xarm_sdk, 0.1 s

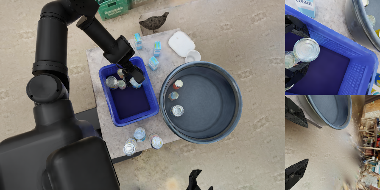R 482 -348 205, 78 19 -59, 25 -97 1, 95. L 272 299 73, 15 -30 -94, -91 -42 -1, 72. Camera 239 81 1113, 4 11 -99, 95 -30 1
right.set_servo_cartesian([482.0, -347.6, 204.8, 179.0, -53.5, 15.1])
right.set_gripper_position(850)
left.set_servo_cartesian([271.6, 299.4, 73.3, -179.6, -19.6, -65.5])
left.set_gripper_position(646)

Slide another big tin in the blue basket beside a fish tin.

left.set_servo_cartesian([272.9, 301.6, 70.1, -179.7, -19.7, -65.5])
left.set_gripper_position(322)
